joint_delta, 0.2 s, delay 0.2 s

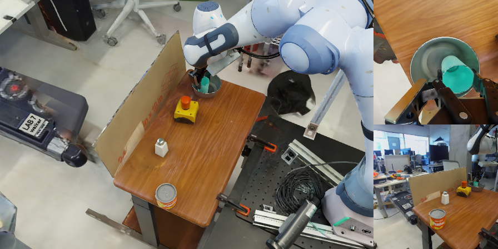R joints -9 41 -12 -100 12 140 -13, 621 -233 58, 0 0 -100, 26 96 0, 50. Camera 233 574 1013, 29 -51 -81, -87 -50 0

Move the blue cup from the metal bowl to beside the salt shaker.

R509453489497482452507460
